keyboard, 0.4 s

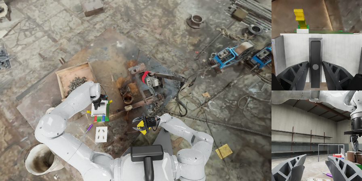R -19 1043 203, -92 -32 -21, -22 0 98, 39. L -284 1044 362, -5 100 -1, 4 0 -100, 22. Camera 1213, -1 91 41, 100 1 0

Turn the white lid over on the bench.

R> x1 L> a3 r14 w2 q1 l1 x22
